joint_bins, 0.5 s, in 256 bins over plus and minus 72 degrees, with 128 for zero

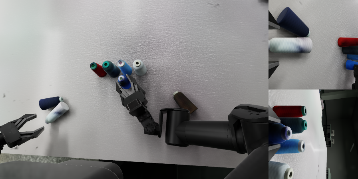R joints 151 -135 -73 -97 -26 -37 -53, 284 -45 73, 84 53 -14, 53 -85 -2, 39. L joints 77 34 29 -121 10 -9 -38, 116 321 68, 46 -55 -70, -77 -64 0, 59. Camera 150 -199 698, 16 17 -97, 1 -98 -17

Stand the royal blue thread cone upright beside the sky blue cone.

129 126 128 132 127 126 129 0 118 130 118 132 124 131 132 144
